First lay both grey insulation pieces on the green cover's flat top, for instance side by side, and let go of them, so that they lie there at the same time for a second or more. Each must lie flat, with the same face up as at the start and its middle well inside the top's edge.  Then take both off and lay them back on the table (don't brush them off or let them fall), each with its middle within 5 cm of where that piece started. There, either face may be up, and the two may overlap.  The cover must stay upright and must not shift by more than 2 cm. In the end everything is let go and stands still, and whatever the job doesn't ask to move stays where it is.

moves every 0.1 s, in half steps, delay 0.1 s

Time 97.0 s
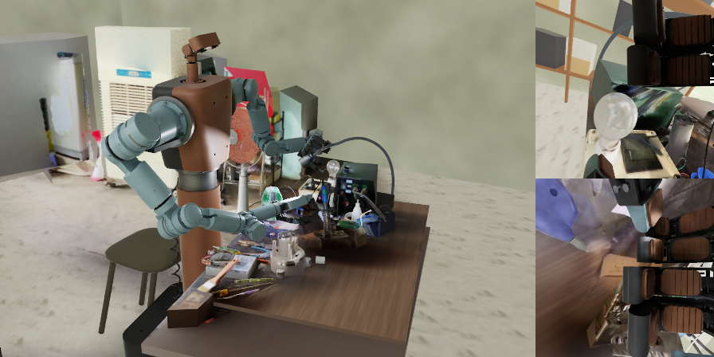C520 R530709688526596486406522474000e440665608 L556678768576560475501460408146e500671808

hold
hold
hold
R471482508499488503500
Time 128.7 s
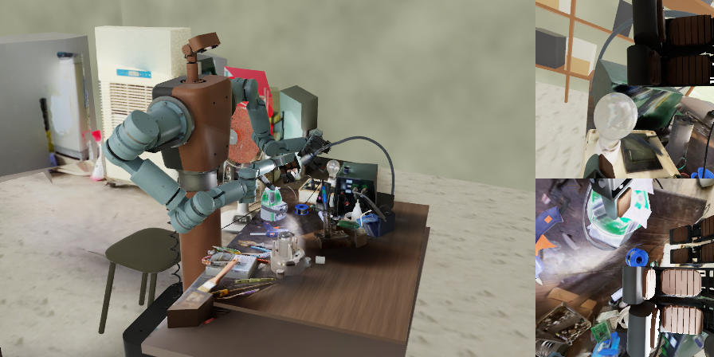C520 R510682719518598490424507436068e449658612 L556678768576560475501460408146e500671808

R497504497503498497496
R496502495505498496500
R494504496506498498493
R494502496507496495495
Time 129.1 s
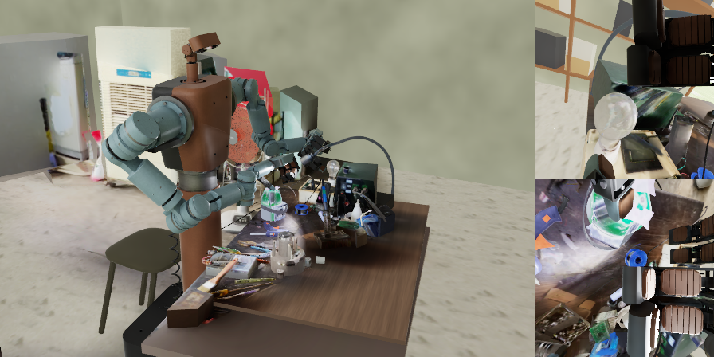C520 R509682718520598493425511435063e445662613 L556678768576560475501460408146e500671808

R494502496508498497493
R495504498508498497494
R497504497506498498492
R495504498504498499495
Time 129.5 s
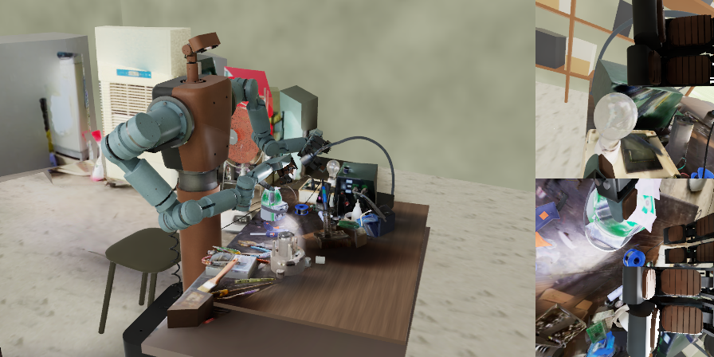C520 R508683717524597498427517434052e439666615 L556678768576560475501460408146e500671808

R496504499503496497493
R497504499504496499494
hold
hold
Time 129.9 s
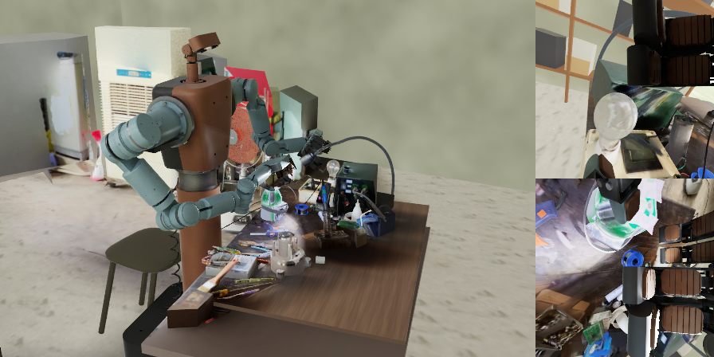C520 R508683717526597501429520432042e437667616 L556678768576560475501460408146e500671808

hold
hold
R500492500
R500484500
R506484504488506509517
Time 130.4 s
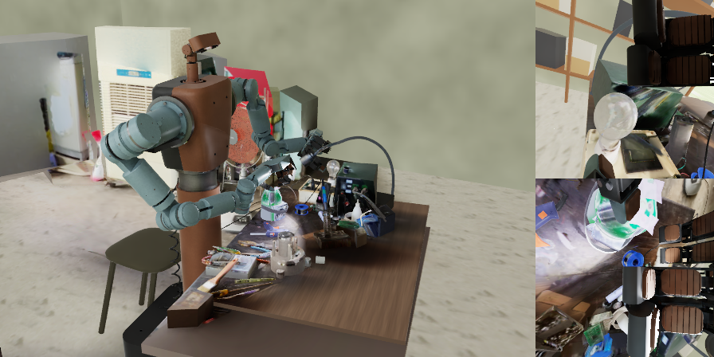C520 R507682717525597501429519433043e439666615 L556678768576560475501460408146e500671808

R510484511476510517517
R514486510484504504519
R517488507494500494513
R506498506500500500506
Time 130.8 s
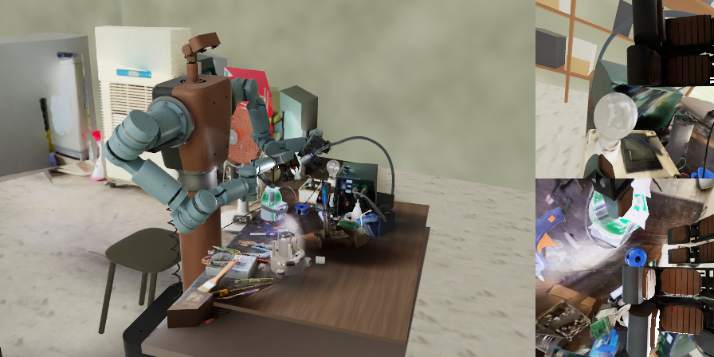C520 R510680718518598490424507435066e451656611 L556678768576560475501460408146e500671808

R503506501
R498506501
hold
hold
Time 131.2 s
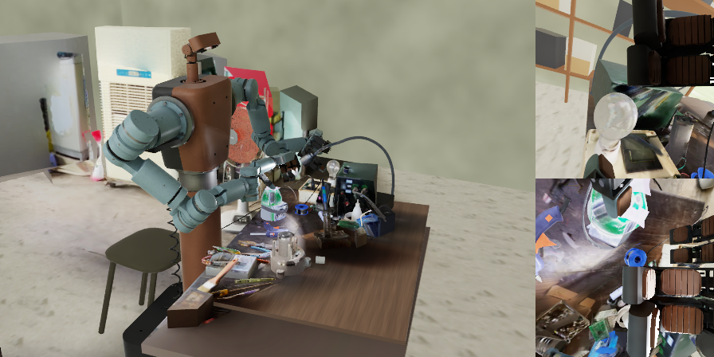C520 R510680719518598490424507435069e451657612 L556678768576560475501460408146e500671808

hold
R499500504
R499502509
R499502504
hold
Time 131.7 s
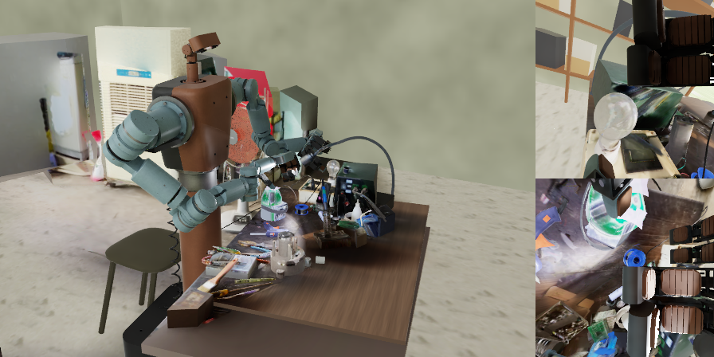C520 R510681719518598490424507435069e450657613 L556678768576560475501460408146e500671808

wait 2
R500502500
R500504500
R499508498
R499512498
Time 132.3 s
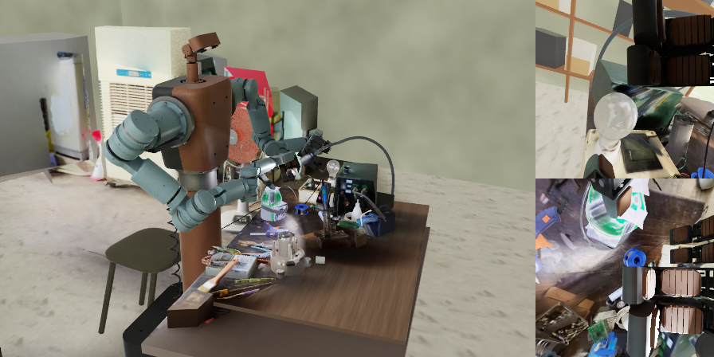C520 R510681719518598490424507435069e450657613 L556678768576560475501460408146e500671808

R499510498
R499508496
R497504497501498497496
R496502495505496496500
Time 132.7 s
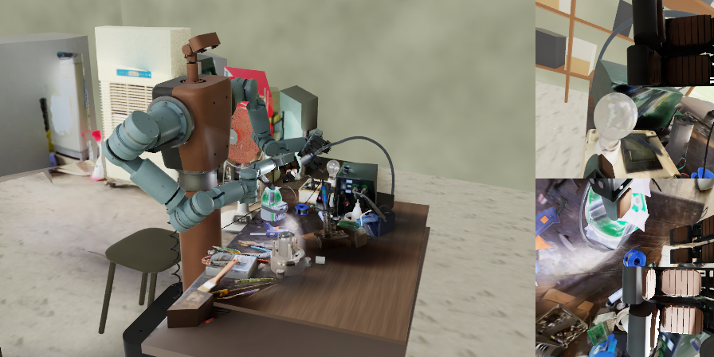C520 R510682720518598491425508434067e448659614 L556678768576560475501460408146e500671808

R496502495508496497493
R494502496508498497494
R494502496505498496492
R495504498507496495495
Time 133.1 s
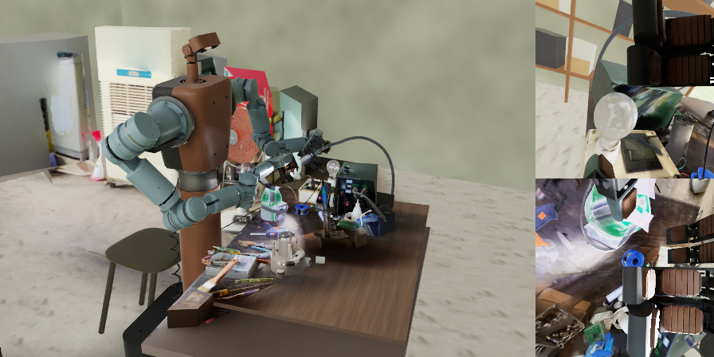C520 R509682718522597496427514433057e442663615 L556678768576560475501460408146e500671808

R497504497506496498493
R497504497504498501494
R499504496503498497492
R497504497504498499494
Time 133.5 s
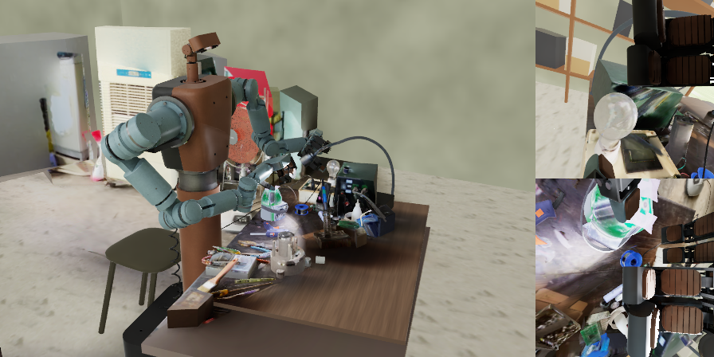C520 R508683718525597500430518431046e439666617 L556678768576560475501460408146e500671808

hold
hold
hold
hold
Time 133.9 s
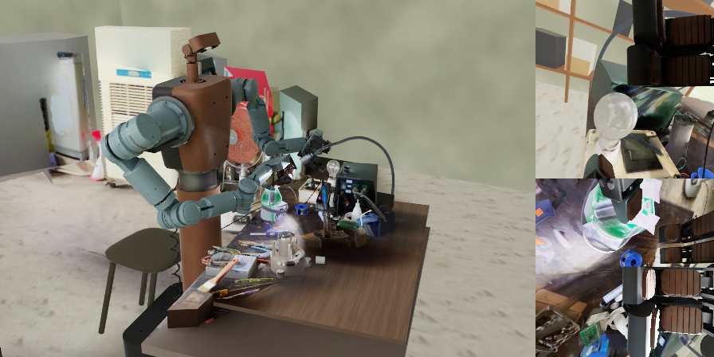C520 R508683717526597501430519431041e438666617 L556678768576560475501460408146e500671808

R497504499500498500495
R497506497498496501495
R497504497498494501491
R496504495499494498493
R499506496499494498492
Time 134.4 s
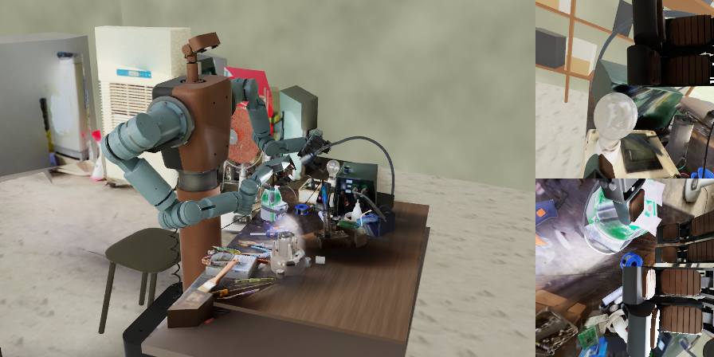C520 R507683717525597502432519429032e438666616 L556678768576560475501460408146e500671808

R499506498499494498494
hold
hold
hold
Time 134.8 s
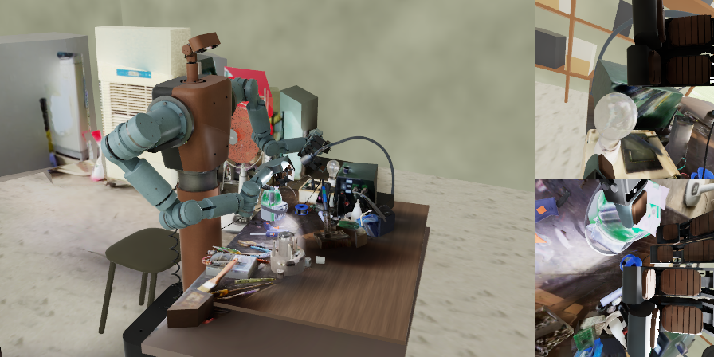C520 R506684717526596503435520426025e439666616 L556678768576560475501460408146e500671808

hold
R503498503504502499500
R505498507505504496500
R503498509504508499500
R503498509503510501500
